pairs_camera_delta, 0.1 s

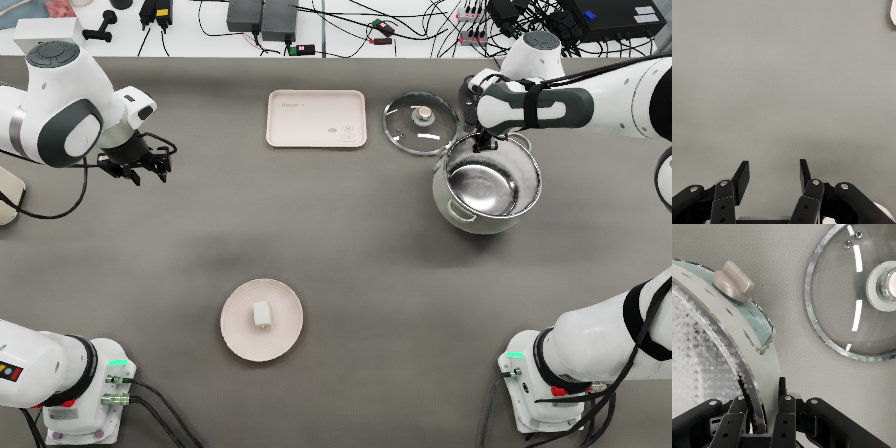R 385 -213 1089, -3 41 91, 1 -91 41, 22. L -413 -101 892, -3 41 91, 99 -12 8, 54. Camera 1032, 3 -40 -92

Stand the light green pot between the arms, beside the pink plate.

R: position x=+0 y=+0 z=+0 grip=-22 | L: position x=-1 y=+2 z=+1 rotation rx=+0.1 ry=+0.1 rz=+0.1 grip=-1
